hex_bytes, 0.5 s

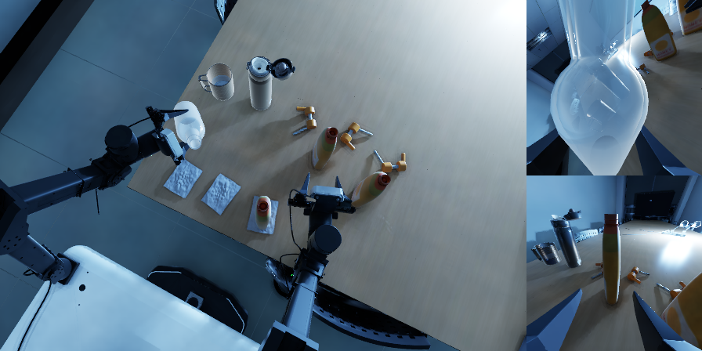R 158 841 190, 12 15 98, 99 3 -13, 72. L -199 817 337, 84 13 52, 30 68 -67, 72. Camera 973, 0 97 23, 100 0 0

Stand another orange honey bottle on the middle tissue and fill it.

83981CBA88368047F82647FB805801800800800A25
